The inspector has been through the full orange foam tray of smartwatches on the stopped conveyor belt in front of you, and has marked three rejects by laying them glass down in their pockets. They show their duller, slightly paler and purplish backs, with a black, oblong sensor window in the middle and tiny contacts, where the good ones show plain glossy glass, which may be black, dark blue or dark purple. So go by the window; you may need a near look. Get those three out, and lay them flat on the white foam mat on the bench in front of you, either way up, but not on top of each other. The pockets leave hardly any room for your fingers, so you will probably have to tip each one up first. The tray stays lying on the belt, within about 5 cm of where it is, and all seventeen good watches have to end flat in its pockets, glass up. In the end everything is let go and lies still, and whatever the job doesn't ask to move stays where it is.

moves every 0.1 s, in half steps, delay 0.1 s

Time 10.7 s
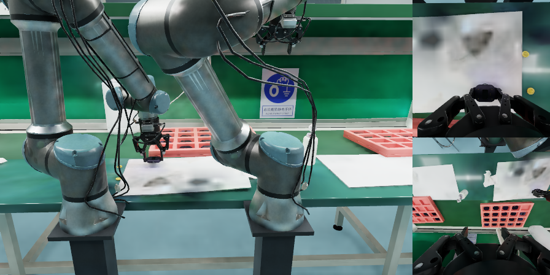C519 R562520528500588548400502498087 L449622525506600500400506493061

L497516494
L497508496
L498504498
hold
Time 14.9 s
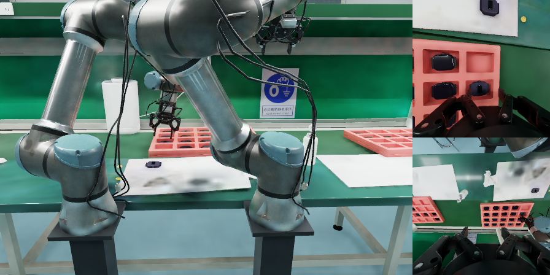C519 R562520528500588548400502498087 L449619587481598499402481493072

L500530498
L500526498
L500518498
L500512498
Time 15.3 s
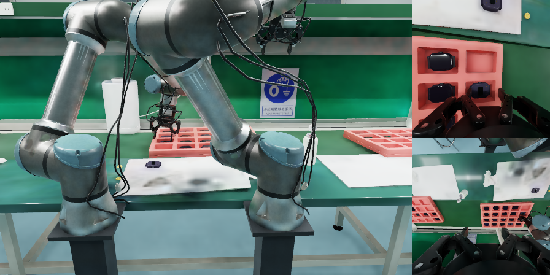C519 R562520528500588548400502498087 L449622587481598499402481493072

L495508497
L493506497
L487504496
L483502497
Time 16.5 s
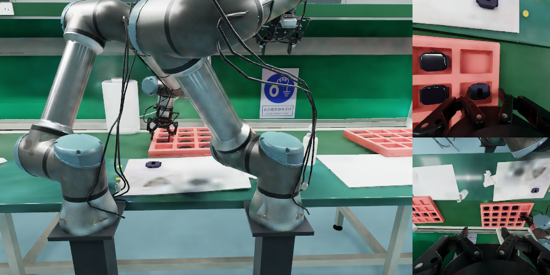C519 R562520528500588548400502498087 L445623587482598499402482493072

L493500497
L494500499
L494500499
L494498499
L500496498499500508500
L506494499498500514500
L508496499499500516500
L510496498499500516500
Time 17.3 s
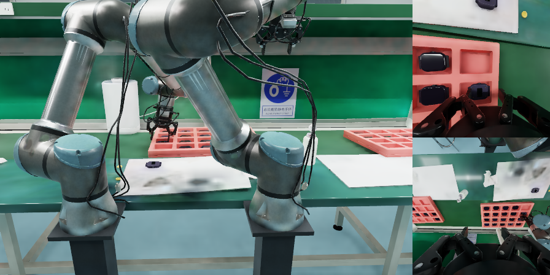C519 R562520528500588548400502498087 L445623587479598499402479493072

L508502501498500512500
L506504501499500508500
L506508501499500506500
L506508501
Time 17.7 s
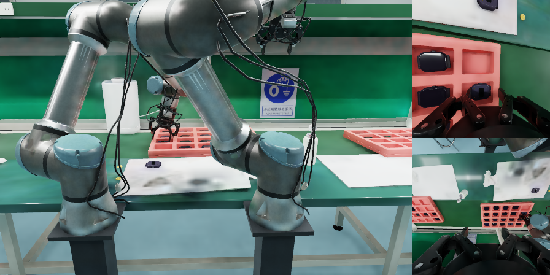C519 R562520528500588548400502498087 L446623587474596498404474493072

L508508499
L508508499
L506506499499500504500
L504504499
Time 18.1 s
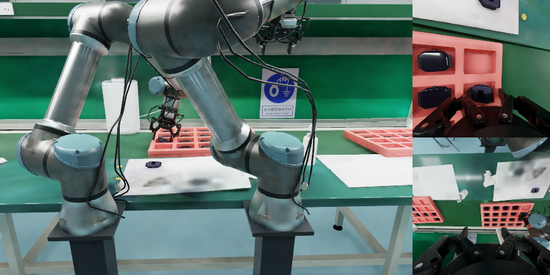C519 R562520528500588548400502498087 L447624587473596498404472493072

L496500499499500506500
L489498498499500506500
L484496499499500506500
L477496498499500508500
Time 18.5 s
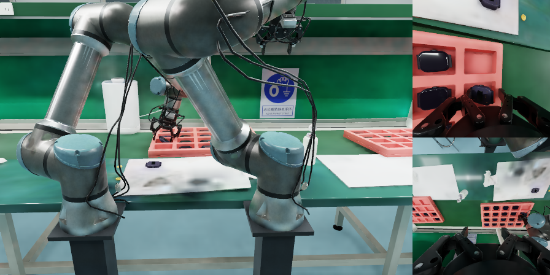C519 R562520528500588548400502498087 L447624587471596498405471493072

L479496497499500506500
L481494497
L491496497
L500496498
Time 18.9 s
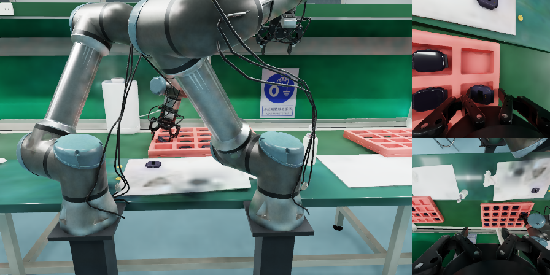C519 R562520528500588548400502498087 L445624587468595498405468493072

L508500499500500498500
L514502500
L514504500
L512504502
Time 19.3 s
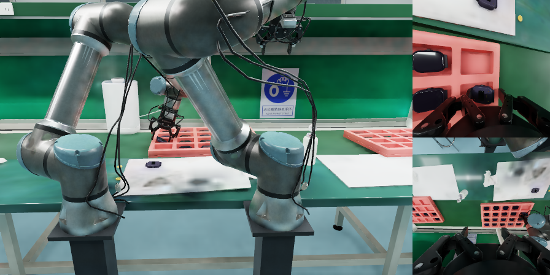C519 R562520528500588548400502498087 L446624587468595497405468493072

L506504501
L504502501
hold
hold
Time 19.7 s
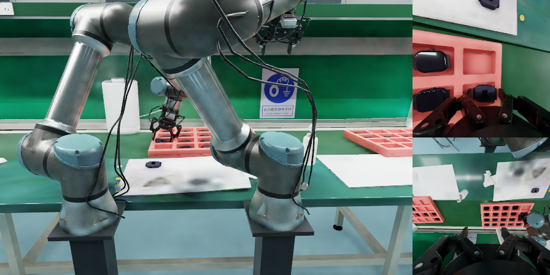C519 R562520528500588548400502498087 L447625587469595497405469493072

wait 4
L500500500500500500473
L500500500500500500473
L500500500500500500473
hold
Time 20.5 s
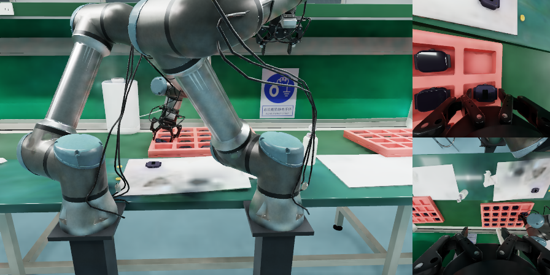C519 R562520528500588548400502498087 L447625587469595498405469493067

L500488500500500500484
L500476500500500500484
L500452500500500500484
L500430500
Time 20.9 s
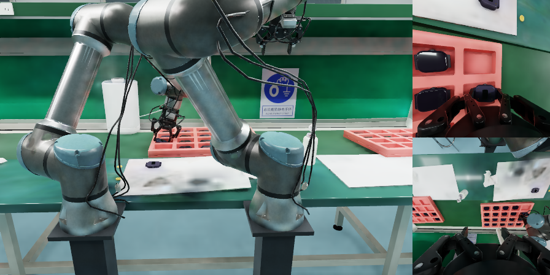C519 R562520528500588548400502498087 L447624587469595497405469493061

L510424478501500494490
L519426456500500490490
L536440413501500484490
L550456376501500480490
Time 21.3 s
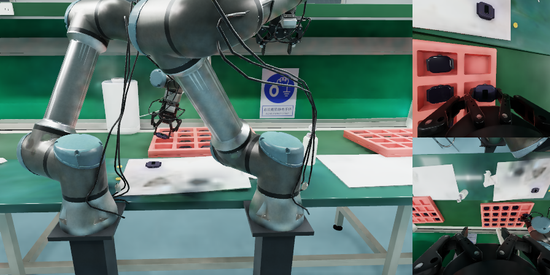C519 R562520528500588548400502498087 L448616585471596498405471493061

L561472346502500473490
L570482326503500471490
L574490313503500469490
L575494307503500469490
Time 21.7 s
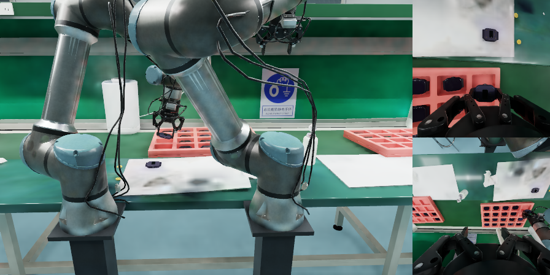C519 R562520528500588548400502498087 L455611568480598498402480493061

L577504305503500469490
L577510305503500467490
L570530322503500469490
L562548338501500471490
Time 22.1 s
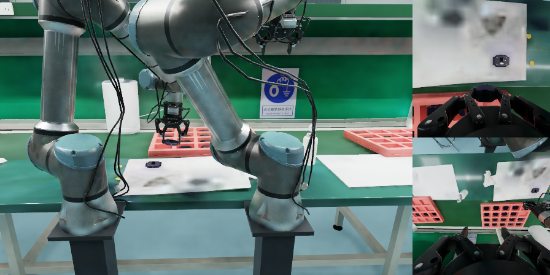C519 R562520528500588548400502498087 L465612545493600499400493493061

L547562379502500475490
L532572413501500480490
L518568448500500486490
L509560470501500492490
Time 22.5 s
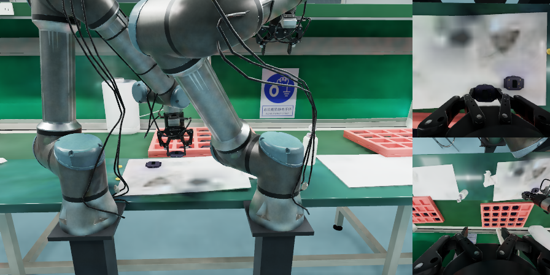C519 R562520528500588548400502498087 L471618529504600500400504493061

L504544485
L501528492
L499516496
L500508498
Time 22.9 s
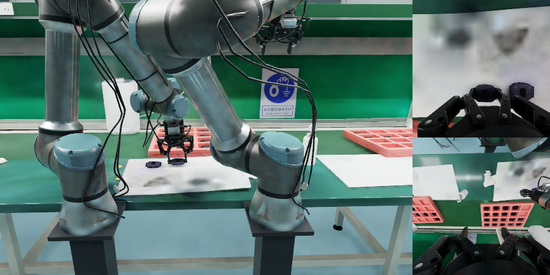C519 R562520528500588548400502498087 L472624526507600500401507493061

L498504498
hold
hold
hold
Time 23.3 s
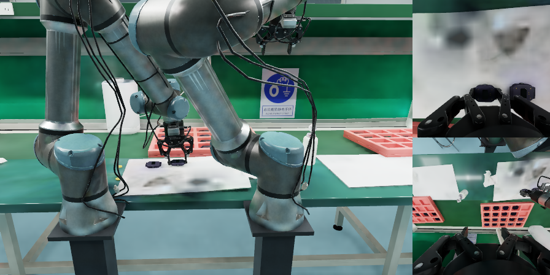C519 R562520528500588548400502498087 L472625526507600500401507493061

hold
L500500500500500500514
L500498500500500500511
L500488500500500500511
L500478500500500500511
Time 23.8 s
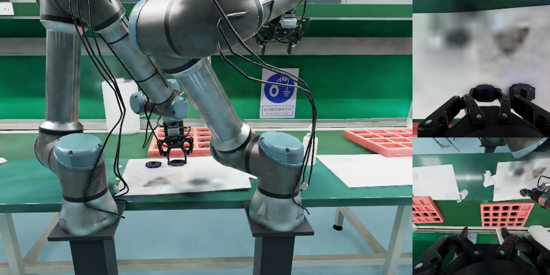C519 R562520528500588548400502498087 L472625526507600500401507493064

L500458500500500500505
L502442502
L502430524500500502500
L502424546501500504500
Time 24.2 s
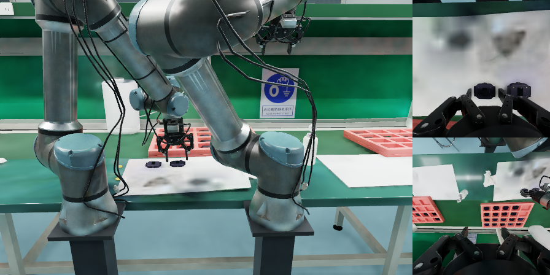C519 R562520528500588548400502498087 L472621526507600500400507493072

L500434597499500508500
L499444638500500510500
L497462675498500512500
L495478700498500514500
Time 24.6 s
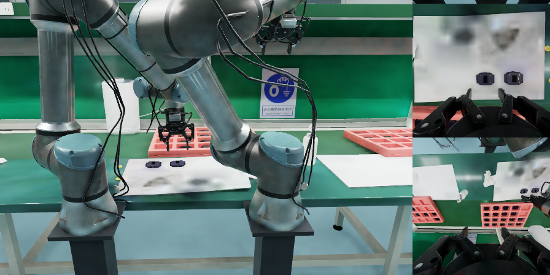C519 R562520528500588548400502498087 L472613536504600500400504493072

L495488712498500514500
L494496720499500516500
L495498722499500516500
L493500722499500516500
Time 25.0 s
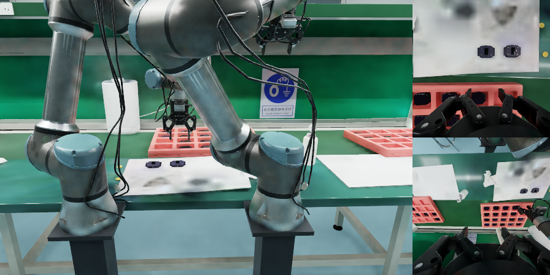C519 R562520528500588548400502498087 L472611564497600499400497493072

L493500722499500516500
L493502722498500514500
L493502722498500514500
L495502722498500514500
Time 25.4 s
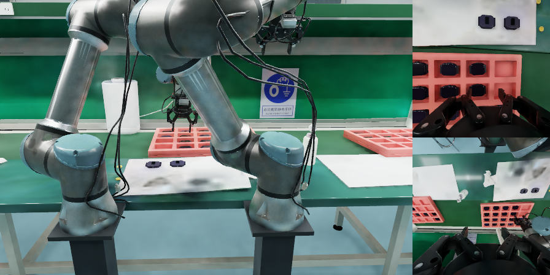C519 R562520528500588548400502498087 L471611587491600499401491493072

L493508714498500514500
L494514704498500514500
L494524669500500512500
L495534637500500512500
